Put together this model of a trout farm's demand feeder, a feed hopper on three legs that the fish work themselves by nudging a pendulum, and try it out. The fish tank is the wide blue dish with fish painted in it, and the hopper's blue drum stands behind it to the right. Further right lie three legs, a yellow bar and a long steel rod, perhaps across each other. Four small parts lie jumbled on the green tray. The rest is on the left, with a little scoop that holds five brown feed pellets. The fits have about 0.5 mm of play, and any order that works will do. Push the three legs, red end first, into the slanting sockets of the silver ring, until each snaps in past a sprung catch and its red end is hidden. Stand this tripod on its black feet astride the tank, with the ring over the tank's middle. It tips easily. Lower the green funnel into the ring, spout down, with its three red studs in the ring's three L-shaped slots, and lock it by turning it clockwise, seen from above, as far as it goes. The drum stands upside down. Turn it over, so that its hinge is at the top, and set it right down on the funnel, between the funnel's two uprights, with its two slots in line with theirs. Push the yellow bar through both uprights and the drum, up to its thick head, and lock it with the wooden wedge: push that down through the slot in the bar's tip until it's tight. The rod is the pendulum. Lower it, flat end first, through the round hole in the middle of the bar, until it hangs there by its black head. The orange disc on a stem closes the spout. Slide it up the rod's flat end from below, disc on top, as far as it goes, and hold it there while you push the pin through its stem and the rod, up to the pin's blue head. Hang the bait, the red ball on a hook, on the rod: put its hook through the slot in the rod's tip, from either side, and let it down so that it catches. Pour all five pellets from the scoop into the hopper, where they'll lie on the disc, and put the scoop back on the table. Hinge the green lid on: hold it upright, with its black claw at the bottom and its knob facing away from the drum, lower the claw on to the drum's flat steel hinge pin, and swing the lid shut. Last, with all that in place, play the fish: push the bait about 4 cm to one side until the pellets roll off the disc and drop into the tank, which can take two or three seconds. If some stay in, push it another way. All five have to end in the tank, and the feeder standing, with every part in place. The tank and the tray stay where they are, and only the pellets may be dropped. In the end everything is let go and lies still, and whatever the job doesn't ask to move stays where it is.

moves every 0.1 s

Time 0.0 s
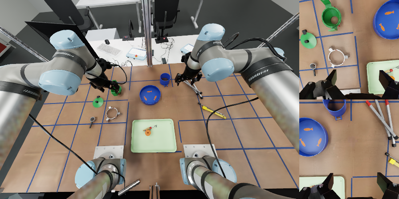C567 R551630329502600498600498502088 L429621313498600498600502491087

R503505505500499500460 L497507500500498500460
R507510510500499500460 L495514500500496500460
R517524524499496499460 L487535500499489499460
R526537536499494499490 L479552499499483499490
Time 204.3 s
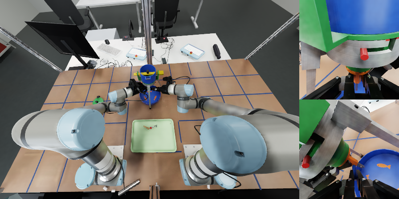C567 R492663344421550536561569539008 L489659351577536552556500417018

hold
hold
L501500499500500500514
L500500499500500500507
L500500499500500500507
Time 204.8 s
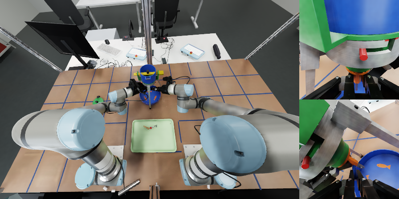C567 R492663344421550536561568539008 L489659351577536552556500417021

L500500500500500500507
hold
hold
hold
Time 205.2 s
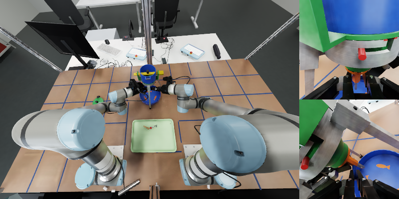C567 R492663344421550536561568540008 L489659351577536552556500417025

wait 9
L498499499
L496498498
L490496493
L484493489
L472491482
L462489477
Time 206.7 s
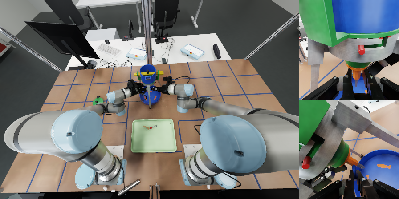C567 R492663344421550536561568540008 L485658349577536552556500417025

L450491469499500501500
L443492463499500503500
L451503452495500511500
L462513444491500519500
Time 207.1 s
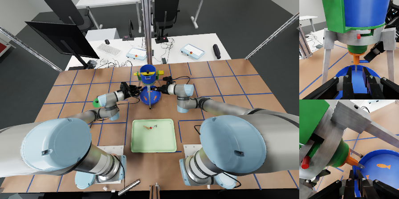C567 R492663344421550536561568539008 L475656342577538552556500417025

R501499499499500501493 L486529431485500532500
R501499498498499502493 L505543420479501543500
R502499496495498503493 L523553409474502552500
R503498495493497504493 L532558402471503558500
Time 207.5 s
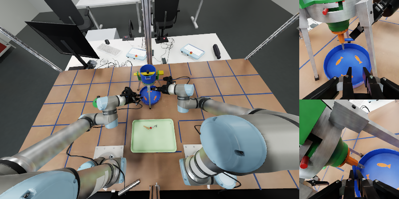C567 R492663344420550534560570538008 L474666323559569542555504417025

R503498494493497504493 L536557397468504561500
R503498495493497504493 L538553395467505562500
R502498497495498503493 L539548394466505563500
R501498499497498502493 L540544393465506563500
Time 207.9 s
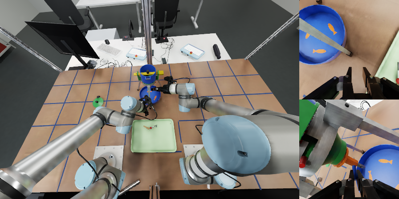C567 R493663342418549530557574535008 L484681299517597515550504413025

L538538399467506559500
L536532405468506555500
L529523424475505544500
L522517441480504534500
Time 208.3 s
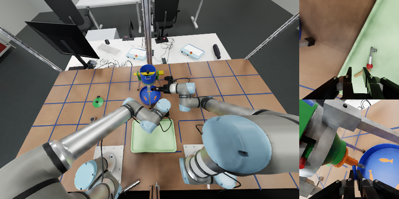C567 R493663342418549528556575535008 L492689278477597489545501411025

L514510462487503523500
L508506477493502514500
L505503488496501507500
L502502494498500504500
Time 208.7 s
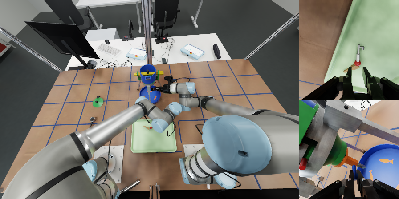C567 R493663343417549528556575535008 L495691269459589480543500410025

L501501498
hold
hold
hold
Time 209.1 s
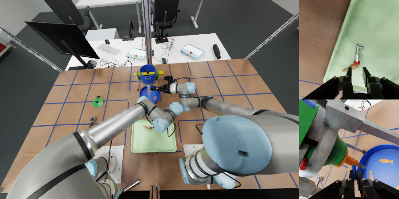C567 R493663343417549528556575536008 L496691269457588479543500410025

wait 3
L500503500
L500507499
L499516498
L498525497500501499500
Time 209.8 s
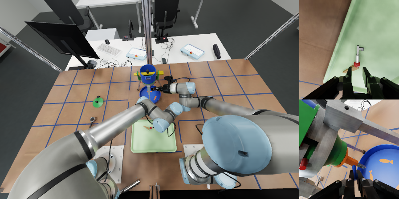C567 R493663343418549528556575535008 L496693269458588480543500410025

L498531497
L497534496
L497529497
L497524497
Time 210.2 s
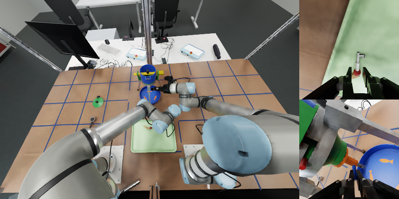C567 R493663343418549528556575535008 L495700268458589480542500409025

L498517498
L498511498
L499507499500500500474
L499504499500500501474
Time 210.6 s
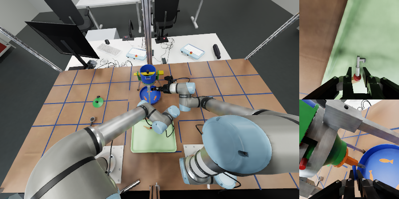C567 R493663343418549528556575535008 L495703268458589480542500409025

L499502499500500501474
hold
L500501499500500500489
L500501499500500500491
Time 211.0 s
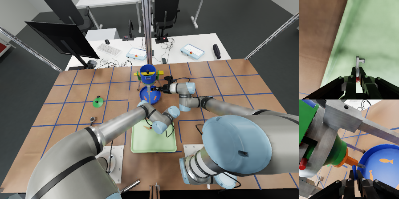C567 R493663343418549528556575535008 L495703268458589480542500409009

L500500499500500500491
L500500499500500500491
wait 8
L500497499
L500492499
L497481506502500495491
L494470513505499491491
L485461532511498479491
L476456550517497468491
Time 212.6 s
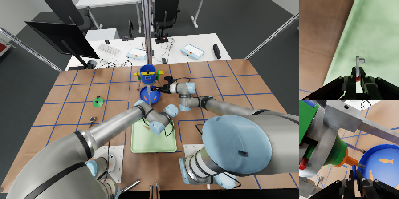C567 R493663343417549528556575535008 L493698271465592484543500410009

L466460571524496455491
L458464587529495446491
L452470598532495440491
L448473605535495436491
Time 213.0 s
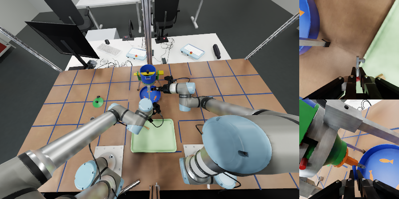C567 R493663343417549528556575535008 L486691287500600499547500412009

L446471607536496435491
L444468608537496434491
L447463603535496437491
L451459598533497439491
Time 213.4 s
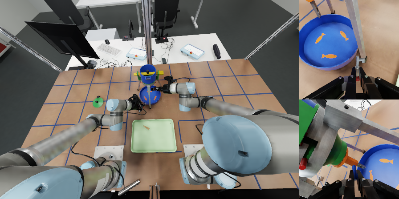C567 R493663343417549528556575535008 L473685316556577530551497414009

L468463587528497450491
L484468577522498460491
L507480565515499474491
L526490557509500484491
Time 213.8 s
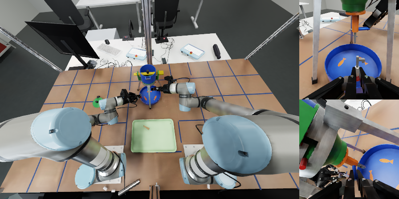C567 R493663343417549528556575535008 L468678334577547544551496414009

L537498549505500491491
L544502544503500496491
L542503538
L538504533
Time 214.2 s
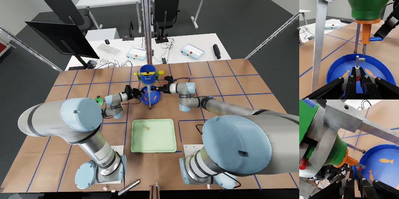C567 R493663343417549528556575535008 L477677347580540545551496414009

L530503525
L523502519
L515501512
L509500508
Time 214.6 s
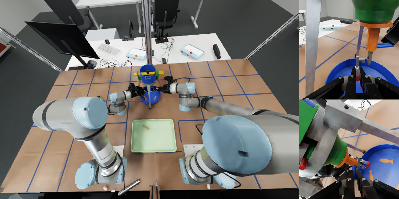C567 R493663343417549528556575535008 L483678352580540546551496414009

L505499505
L503499503
L501499502
hold
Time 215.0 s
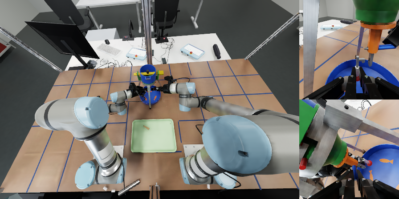C567 R493663343417549528556575535008 L484678353580539546551496414009

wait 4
L500500499
hold
L502500498500499499491
L503500497
L504500495499498499491
L505501494499497500491
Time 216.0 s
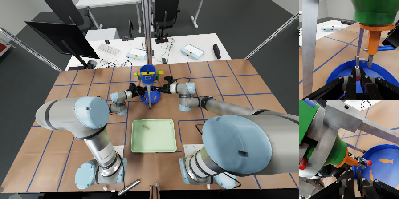C567 R493663343417549528556575535008 L485678353580539547552496415009

L505501494
L505501493
L505500494
L504499494
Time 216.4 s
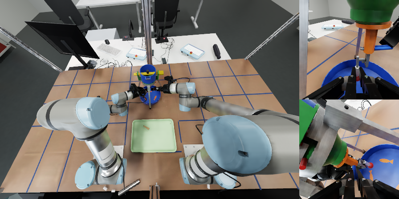C567 R493663343417549528556575535008 L486678351579539548553495416009

L504499495
L503498496
L502498498
L501498498
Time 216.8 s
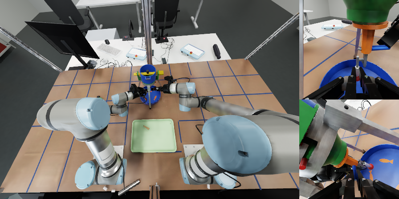C567 R493663343418549528556575535008 L487678350578540548554495416009

L501499499
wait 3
L500499499
L501499499
L501499498
L502500497
L503500496
L504500496
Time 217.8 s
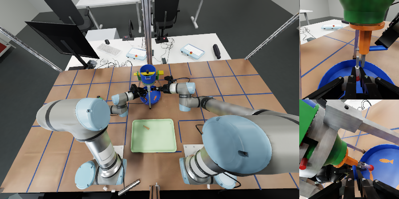C567 R493663343417549528556575535008 L487678349578539548554495416009

L503500496
L503500497
L502500498
hold
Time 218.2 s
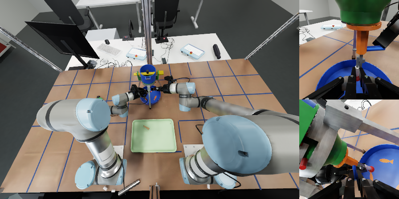C567 R493663343417549528556575535008 L488678349578539548554495416009

L501502499
L500503500
L500504500
L500505500
L500505500
L500505500
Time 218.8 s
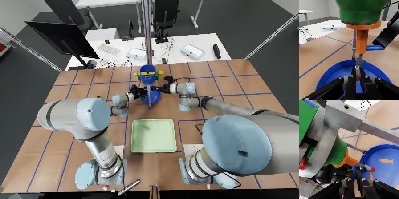C567 R493663343417549528556575535008 L488678349578539548554496416009

L500504500
L500503500
L500502500
hold
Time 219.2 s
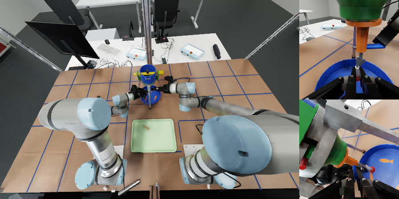C567 R493663343417549528556575535008 L488679349578539548554495416009

hold
hold
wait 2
L500500500500500500521
L500500500500500500521
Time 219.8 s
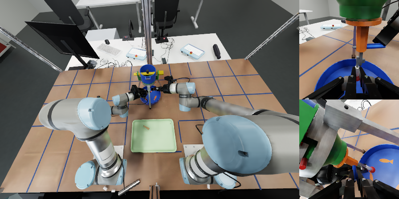C567 R493663343418549528556575535008 L488679349579539548554495416009

L500500500500500500521
L500500500500500500521
L500500500500500500511
hold
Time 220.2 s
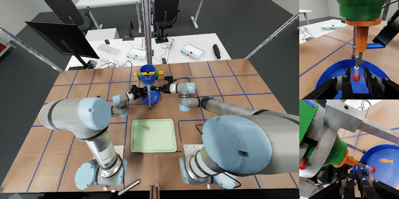C567 R493663343417549528556575535008 L488679349579539548554495416030

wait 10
L498500499
L496499498
L489499494
L483498491
L470495484
L460494478
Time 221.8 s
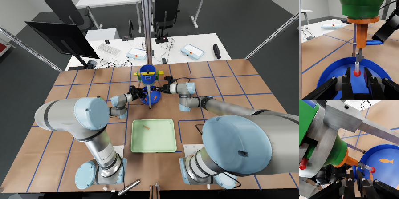C567 R493663343417549528556575535008 L485679347579539548554495416030

L450494471500500502500
L443494465500501504500
R500500501501500500493 L452500457499504515507
R500501503502500500493 L463505450499507525507
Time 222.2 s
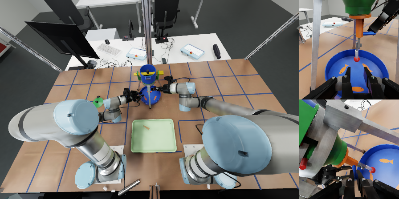C567 R493663343417549528556575536008 L472678339577543547553498415030

R500501505503500500493 L485513438499512541507
R500502506504500500493 L502521428498516554507
R500502506504500500514 L516524415498522563500
R500501506503500500511 L523525405498526569500
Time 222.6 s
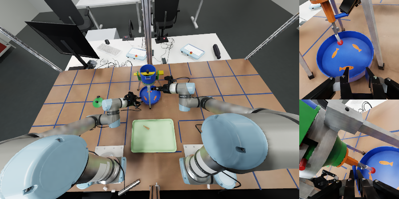C567 R493663344417548530556574538008 L471683323559572537540514410036

R501501504502500500511 L525522396498530572500
R501501502501500500511 L526518391498532573500
R503501498 L525513388497535573500
R505501494 L525509386496536573500
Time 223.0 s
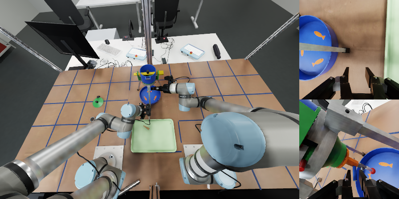C567 R493663344417547530556573539019 L479690297514596523503523403036

R513500487 L523506392495535569500
R520499481 L523503399495534565500
R534497475 L518501419495528552500
R546496471 L515500437496522541500
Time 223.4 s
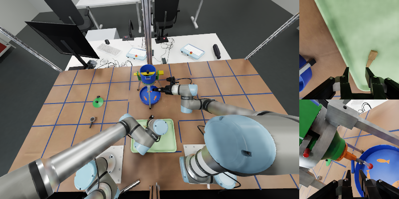C567 R497663341417547530556573539019 L484692275472594519470511405036

R556492470502498499500 L510499459498515527500
R562489470504496499500 L506499476499509517500
R556483475511488497500 L504499487500505509500
R548477481517481496500 L502499494500502504500
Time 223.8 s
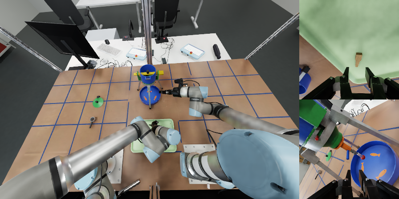C567 R512660334417548529556571544019 L486691265454586522457500410036

R534469488526472495500 L501500497
R523462493534465495500
R514452496542462496500
R509445497548460498500
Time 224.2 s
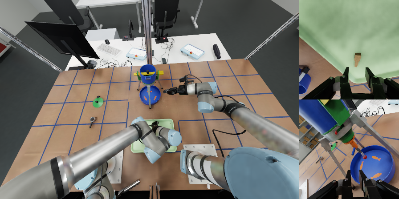C567 R518653332413546519545556570019 L486691264454586522457500410036

R506437496552460501500
R504430495556461503500
R504432494552466504513
R503434493548471505513
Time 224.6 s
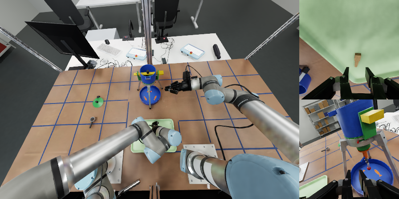C567 R519644332410541511525532591019 L486691264454586522457500410036

R502446494538478505513
R502459495528485504513
R501473497518491503500
R501484498510495502500
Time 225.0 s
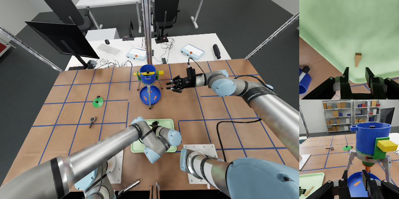C567 R520632330406535506507503600032 L486691265454586522457500410036

R500492499505497501500
R500495500
R500497500
hold
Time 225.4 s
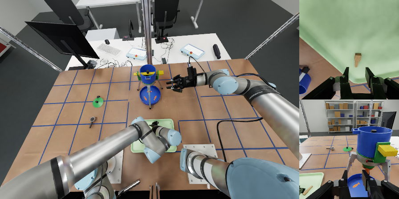C567 R520630330406534505505500600032 L486691264454586522457500410036

hold
hold
hold
R500502500
hold
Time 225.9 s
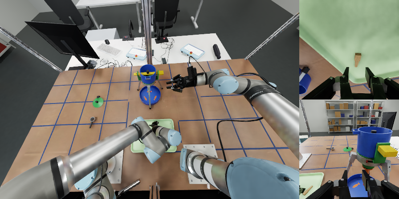C567 R520630330406534505505500600032 L486691264454586522457500410036

hold
hold
hold
hold
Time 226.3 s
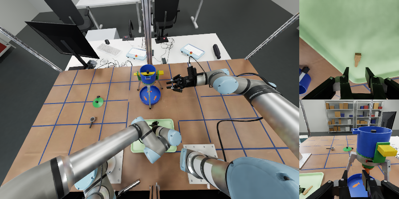C567 R520630330406534505505500600032 L486691264454586522457500410036

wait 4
L500503500500501500500
L499506500500502501500
L498516500500504501500
L495525499500506501500
L494531499500507501500
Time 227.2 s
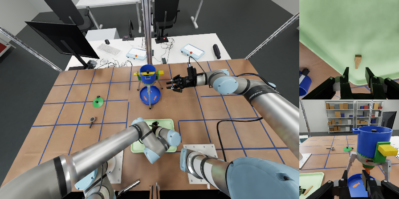C567 R520630330406534505505500600032 L486694264454586524454500411036

L494534499500507501500
L495529500500505501500
L496524500500503501500
L497517500
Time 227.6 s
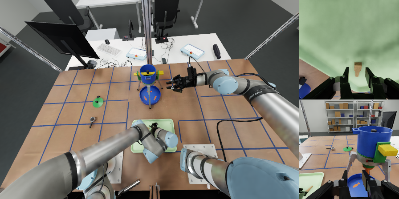C567 R520630330406534505505500600032 L485701264455585526450500413036

L498511500
L498507500500501500463
L498504500500501500463
L499503500500500500463
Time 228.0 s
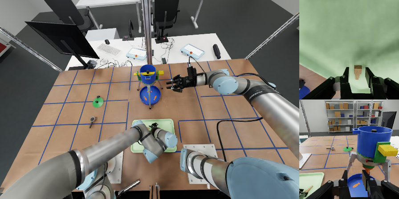C567 R520630330406534505505500600032 L484703264455585526450500414029

L499502500
L499501500500500500478
L499501500500500500483
L499501500500500500483
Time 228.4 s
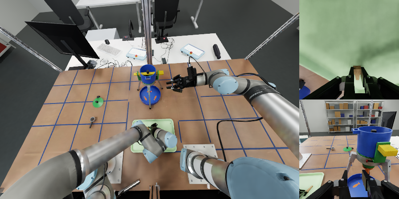C567 R520630330406534505505500600032 L484703265455585527449500414017

L499501499500500500483
L500500500
hold
L500499500
hold
L500495500
L500491500
L500480508502496498490
L501470516505492495490
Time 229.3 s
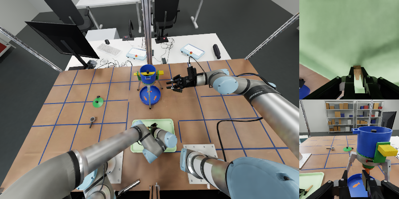C567 R520630330406534505505500600032 L484702265455585526449500414017

L500457536511482490490
L498448553516473485490
L494437569521465480490
L491429580525459476490
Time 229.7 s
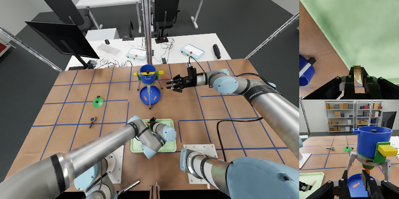C567 R520630330406534505505500600032 L484693274458586528464512407017

L486420584527456473490
L483413584528455472490
L480406580528456471490
L477402577527457470490
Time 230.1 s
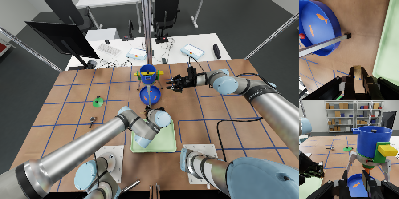C567 R520630330406534505505500600032 L479672296467588534509539409016

L476398572527459469490
L475395569527460469490
L475393566527461467490
L475391564527462466490
